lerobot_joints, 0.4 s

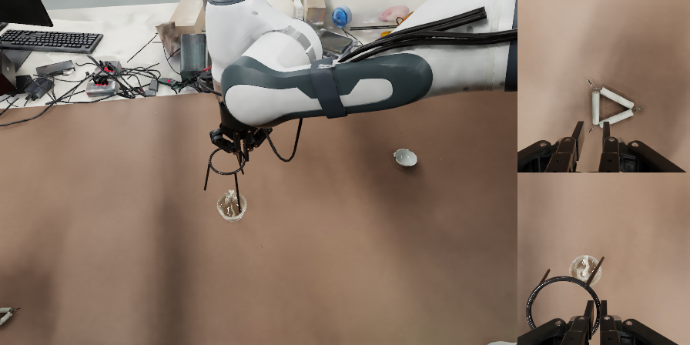R joints 24 30 27 -87 -14 113 44, 475 -31 241, -1 0 -100, 15 -99 0, 9. L joints 2 -18 15 -174 9 149 -14, 254 592 79, -12 -5 -99, 39 -92 0, 23. Camera -2 -12 811, 60 -7 -80, -12 -99 -1
{"right_j1.pos": 24.1, "right_j2.pos": 29.8, "right_j3.pos": 27.0, "right_j4.pos": -87.1, "right_j5.pos": -14.0, "right_j6.pos": 112.8, "right_j7.pos": 44.3, "right_grip.pos": 11, "left_j1.pos": 1.9, "left_j2.pos": -18.3, "left_j3.pos": 15.3, "left_j4.pos": -174.3, "left_j5.pos": 9.2, "left_j6.pos": 149.0, "left_j7.pos": -14.1, "left_grip.pos": 27}

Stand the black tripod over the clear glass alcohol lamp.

{"right_j1.pos": 24.8, "right_j2.pos": 32.0, "right_j3.pos": 26.2, "right_j4.pos": -88.7, "right_j5.pos": -15.0, "right_j6.pos": 116.6, "right_j7.pos": 45.0, "right_grip.pos": 0, "left_j1.pos": 0.8, "left_j2.pos": -11.3, "left_j3.pos": 16.3, "left_j4.pos": -174.3, "left_j5.pos": 7.9, "left_j6.pos": 155.9, "left_j7.pos": -12.4, "left_grip.pos": 26}
